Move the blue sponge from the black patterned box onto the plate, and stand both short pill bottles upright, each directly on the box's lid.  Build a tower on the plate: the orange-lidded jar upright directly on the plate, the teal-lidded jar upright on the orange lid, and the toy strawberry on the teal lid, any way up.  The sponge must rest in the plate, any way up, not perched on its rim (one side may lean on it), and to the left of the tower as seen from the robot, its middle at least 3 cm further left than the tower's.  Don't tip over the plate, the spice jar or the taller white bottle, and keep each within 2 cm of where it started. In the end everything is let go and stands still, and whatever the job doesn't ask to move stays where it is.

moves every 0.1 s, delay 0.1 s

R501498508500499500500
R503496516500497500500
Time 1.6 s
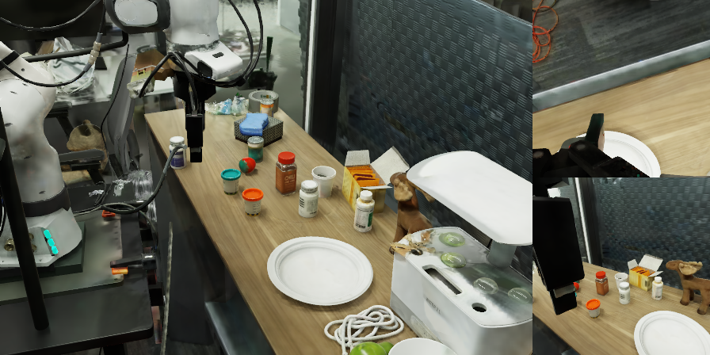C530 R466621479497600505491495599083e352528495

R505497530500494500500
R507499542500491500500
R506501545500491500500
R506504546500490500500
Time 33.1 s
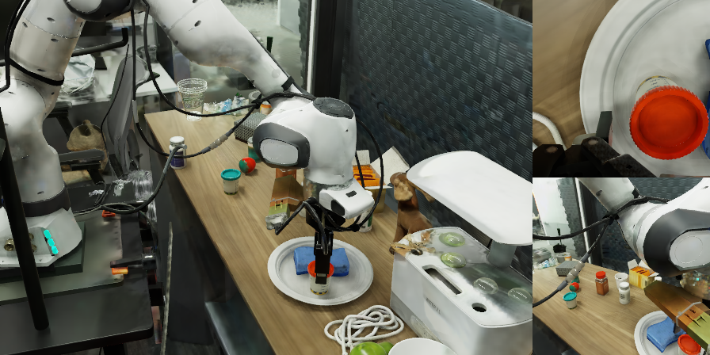C530 R527675461501600500512500599073e431547497

R478473529
R469476538
R464480542500501503500
R460482545499501503500
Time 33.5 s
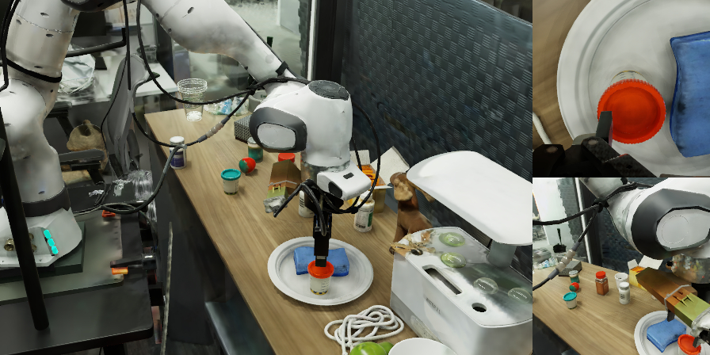C530 R525670470502600501512499599073e426543499

R465485535499501503500
R465487535
R465488535
R463489539
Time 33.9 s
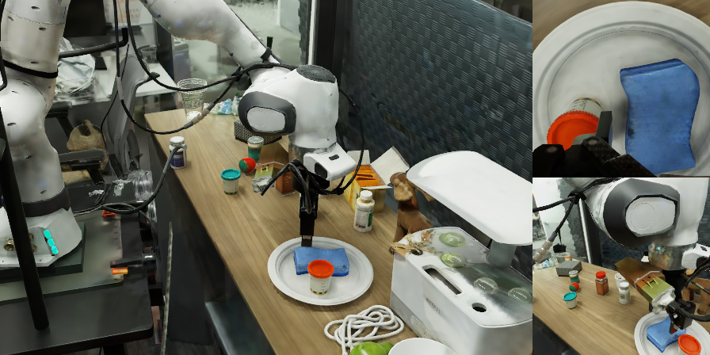C530 R519667481500600501512499599073e420538502

R469490531
R469491533
R468491535
R466492539
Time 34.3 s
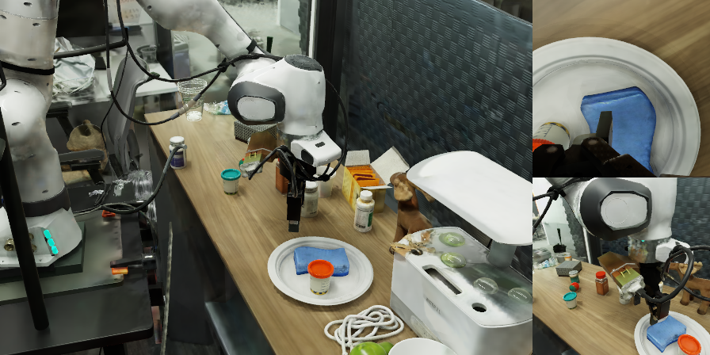C530 R513666491499600501512499599073e415535504

R471492531
R470492532
R469493533
R467493538
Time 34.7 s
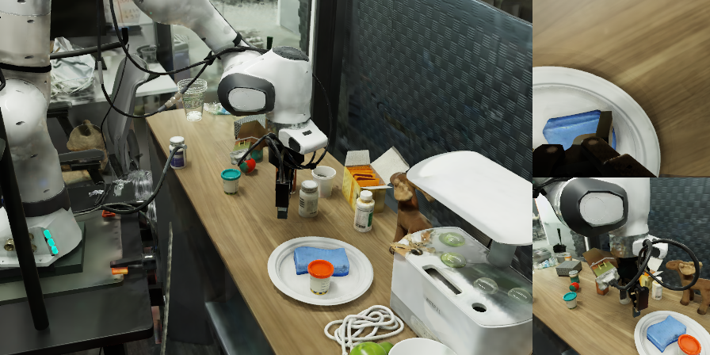C530 R508665502499600501512499599073e410532505

R471494530
R470494531
R469495532
R467496536
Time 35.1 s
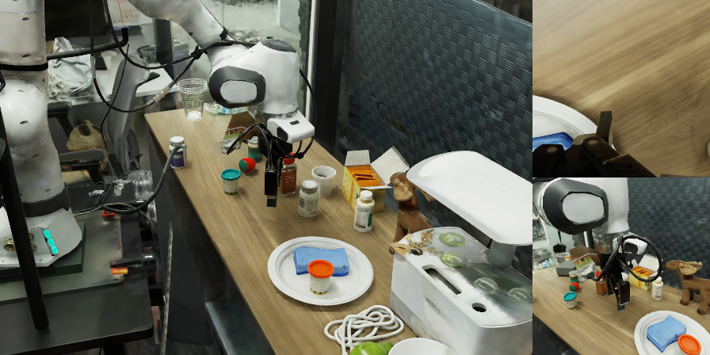C530 R502665513499600501512499599073e406530507

R472496529
R471496530
R471496531
R468497535
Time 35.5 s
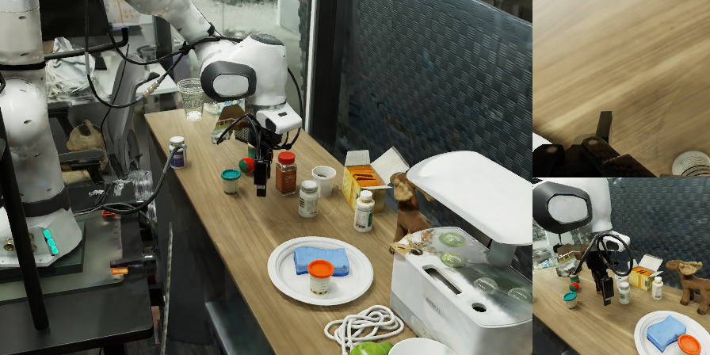C530 R496665523499600501512499599073e403529508

R473497527
R472498528
R472499529
R469500534
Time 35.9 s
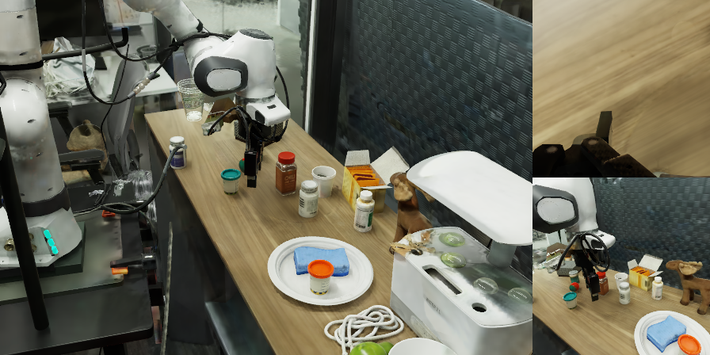C530 R491665534499600501512499599073e400529509

R474500527
R473501528
R474502526
R474503526
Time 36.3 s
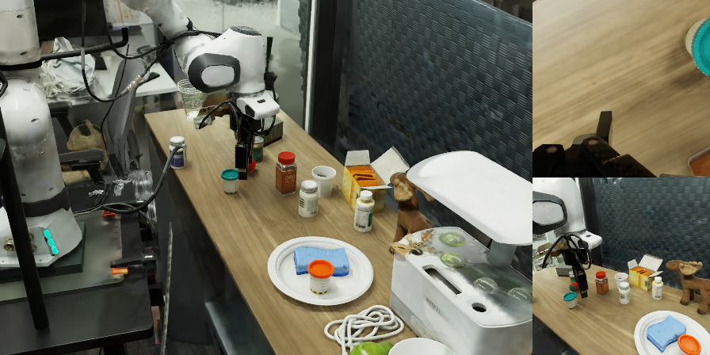C530 R485666544499600501512499599073e399528511

R477502520
R480503516
R482504512
R484505510
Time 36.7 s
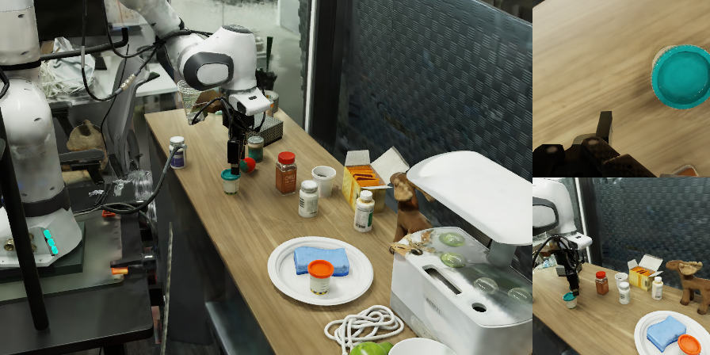C530 R481668552499600501512499599073e398528513

R485506508
R487506506
R489506504
R490507502
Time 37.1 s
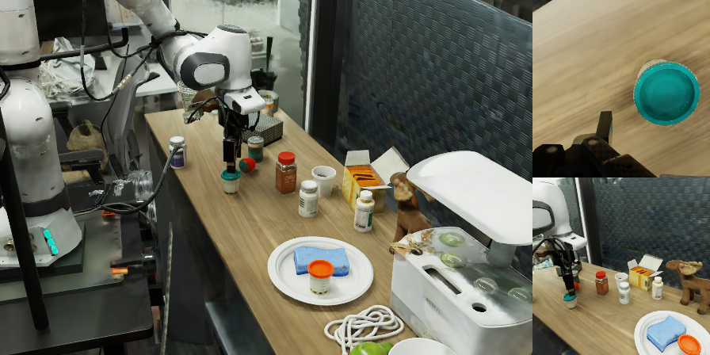C530 R479669555499600502513498599073e398528514

R491509502
R491510502
R492510501
R492508500
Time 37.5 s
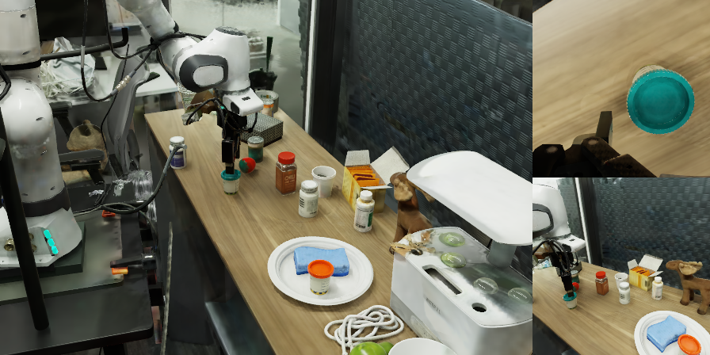C530 R478671556499600502513498599073e399529514

R493505498
R493503498
R494502498
R494502498
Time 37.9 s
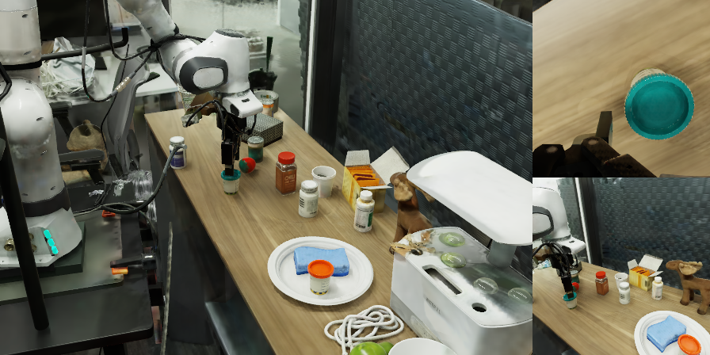C530 R478671556499600501513499599073e400529515

R494502498
R496501497
R498499497
R500498497
